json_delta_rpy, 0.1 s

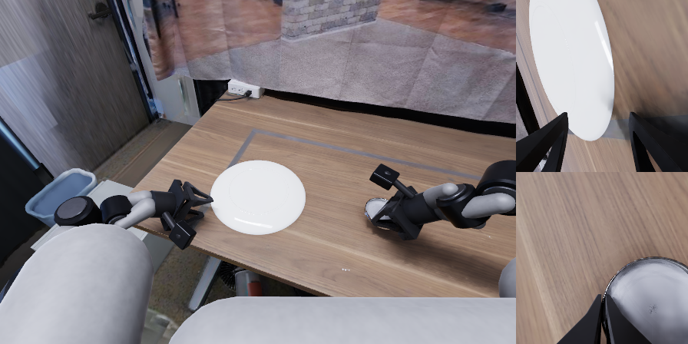R 388 -208 50, 30 41 -86, 75 -66 -5, 3. L 438 195 35, 39 -69 -61, -32 52 -79, 49. Base. Camera 64 60 544, 70 0 -72, 0 -100 0

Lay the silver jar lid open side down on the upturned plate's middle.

{"right": {"position": {"x": -1.9, "y": 3.5, "z": 6.2}, "rotation": {"roll": 1.2, "pitch": 0.5, "yaw": 0.4}, "grip": 0.00}, "left": {"position": {"x": 2.1, "y": 2.5, "z": 13.5}, "rotation": {"roll": 0.2, "pitch": -0.6, "yaw": 0.0}, "grip": 0.64}}
